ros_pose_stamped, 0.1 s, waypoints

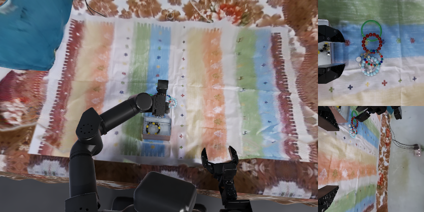R 372 -227 198, 94 14 -30, 16 -99 3, 82. L 553 40 98, 28 -3 -96, -3 -100 2, 16. Camera 54 33 1357, 38 1 -92, 8 -100 2
right_pose: {position: {x: 0.3717, y: -0.2274, z: 0.1975}, orientation: {x: -0.803, y: -0.071, z: -0.591, w: 0.037}}
right_gripper: {position: 0.0824}
left_pose: {position: {x: 0.5527, y: 0.0398, z: 0.0983}, orientation: {x: 0.990, y: -0.011, z: 0.143, w: 0.013}}
left_gripper: {position: 0.0158}

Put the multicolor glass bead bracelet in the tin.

left_pose: {position: {x: 0.5904, y: 0.0453, z: 0.0899}, orientation: {x: 0.985, y: -0.027, z: 0.166, w: 0.029}}
left_gripper: {position: 0.0174}
